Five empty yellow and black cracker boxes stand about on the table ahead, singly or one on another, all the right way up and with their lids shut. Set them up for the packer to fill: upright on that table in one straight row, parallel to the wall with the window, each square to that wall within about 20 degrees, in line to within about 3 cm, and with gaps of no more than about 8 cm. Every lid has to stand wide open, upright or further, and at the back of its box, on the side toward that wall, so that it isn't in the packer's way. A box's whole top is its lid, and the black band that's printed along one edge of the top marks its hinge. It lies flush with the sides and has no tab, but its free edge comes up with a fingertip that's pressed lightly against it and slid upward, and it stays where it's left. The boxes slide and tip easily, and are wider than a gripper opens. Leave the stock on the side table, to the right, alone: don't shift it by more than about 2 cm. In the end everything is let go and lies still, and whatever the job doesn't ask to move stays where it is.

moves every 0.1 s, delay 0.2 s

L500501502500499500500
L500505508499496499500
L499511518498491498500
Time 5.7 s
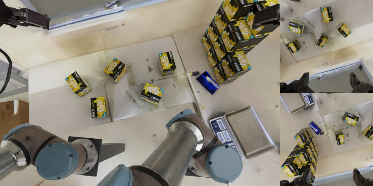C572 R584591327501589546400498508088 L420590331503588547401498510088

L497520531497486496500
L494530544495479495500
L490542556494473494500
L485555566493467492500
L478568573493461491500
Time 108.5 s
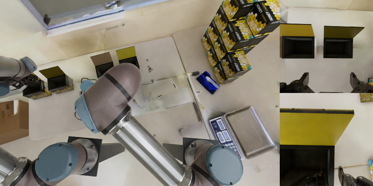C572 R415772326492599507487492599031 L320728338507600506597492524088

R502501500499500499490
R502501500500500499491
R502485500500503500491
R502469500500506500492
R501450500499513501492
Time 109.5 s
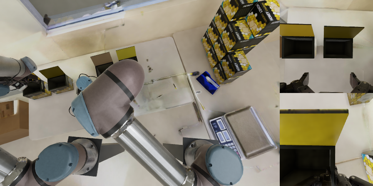C572 R416758327492600507499493600009 L320728338507600506597492524088

R501495500
R501498500
hold
hold
hold
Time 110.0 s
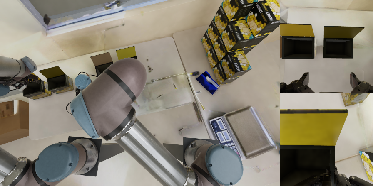C572 R416754326493599507505494600009 L320728338507600506597492524088

hold
R499502502500501500492
R495504507499504500492
R490507515499510500492
R483511525499516500492
R478516535498523500491
R473519544498529500491
R469521551498534500491
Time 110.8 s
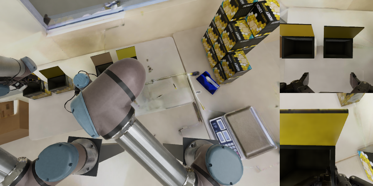C572 R414755329493600507512494599009 L320728338507600506597492524088

R467522556498539500491
R467523559498543500491
R468523561498545500491
R470522560498546500491
R473521559499547500491
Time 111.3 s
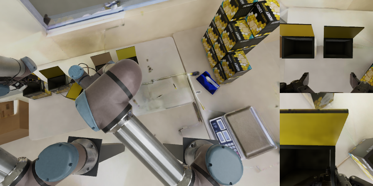C572 R404761345495600507546496589009 L320728338507600506597492524088

R477519555499546500491
R481517551499544500491
R485515545500541500491
R488513539500537500491
R492511533500533500491
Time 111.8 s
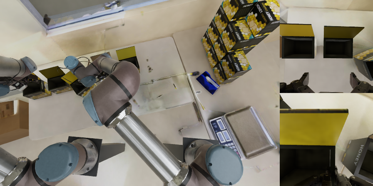C572 R396766362499600507581497558009 L320728338507600506597492524088

R495509526500527500491
R497507518500520500491
R499506512500513500491
R500504507500507499491
R501504504500504499491
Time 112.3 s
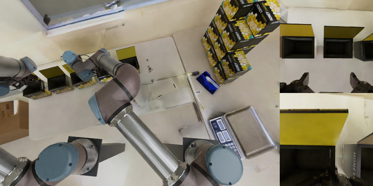C572 R393768371501600507596497529010 L320728338507600506597492524088

R501503502
R501503501
R501503500
R501502500
hold
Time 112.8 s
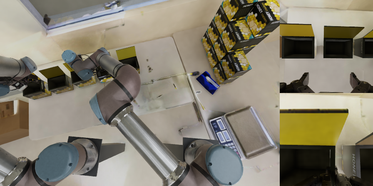C572 R393769372502600508597496525010 L320728338507600506597492524088

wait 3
R498504500
R497508501
R497508501500499501530
R497507501500499501530
R498504500500500500530
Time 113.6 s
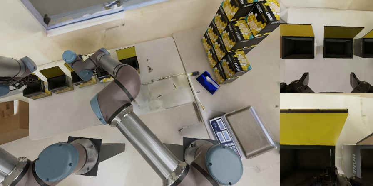C572 R393770373502600507597496524009 L320728338507600506597492524088

R498502500500500500530
R499501500500500500527
R499501499500500500510
hold
hold
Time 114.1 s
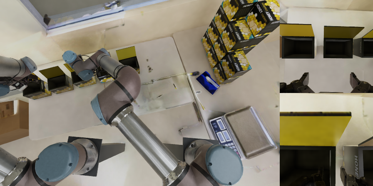C572 R392771373502600508597496525040 L320728338507600506597492524088

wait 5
R501488500
R501476500
R501461498
R500447497
R503439490500500500515
R504434484500500500515
R506430479500500500526
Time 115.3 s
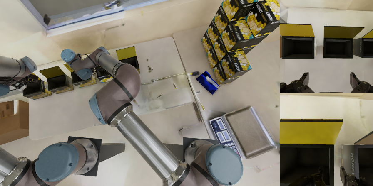C572 R393765372502600507597496525039 L320728338507600506597492524088

R507428476500500500526
R507427474500500500531
R508426474500500500522
R508426473500500500529
R508426473500500500522
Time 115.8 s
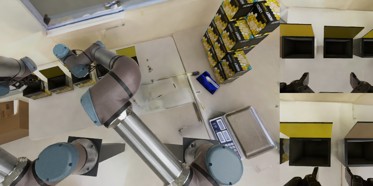C572 R394745366502600507597496525062 L320728338507600506597492524088

R506443479500500500517
R504460486500500500511
R503476492500500500507
R502487496
R501493498
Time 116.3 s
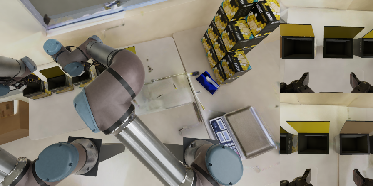C572 R396727359502600507597496525088 L320728338507600506597492524088

R500495499
R500497500
R500498500
hold
hold
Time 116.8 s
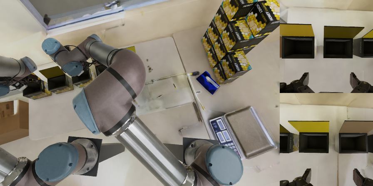C572 R396724358502600507597496525087 L320728338507600506597492524088

hold
hold
hold
hold
hold
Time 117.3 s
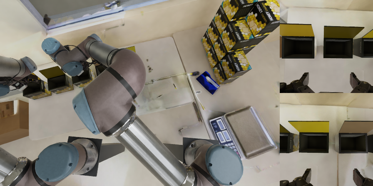C572 R396724358502600507597496525087 L320728338507600506597492524088

hold
hold
hold
hold
hold
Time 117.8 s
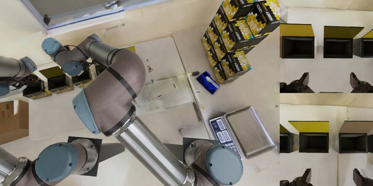C572 R396724358502600507597496525087 L320728338507600506597492524088

hold
hold
hold
hold
hold
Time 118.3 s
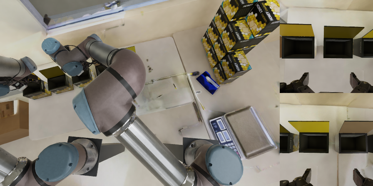C572 R396724358502600507597496525087 L320728338507600506597492524088

done
